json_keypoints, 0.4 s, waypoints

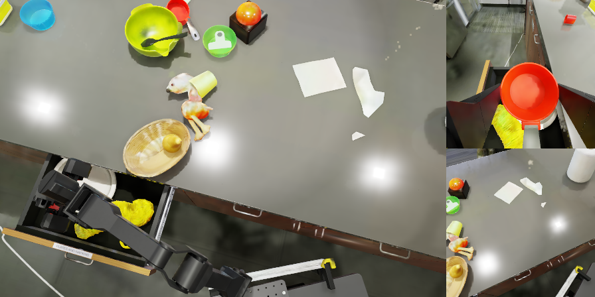R 363 432 152, 38 69 -62, 88 -47 1, 72. Camera 144 11 1011, 27 -6 -96, -22 -98 0
{"arm": {"points": [317.5, 349.3, 226.6, 322.1, 453.5, 151.5, 403.2, 410.4, 152.8]}}

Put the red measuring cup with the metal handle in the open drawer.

{"arm": {"points": [343.5, 416.7, 164.6, 342.9, 519.7, 89.4, 422.1, 484.9, 90.9]}}
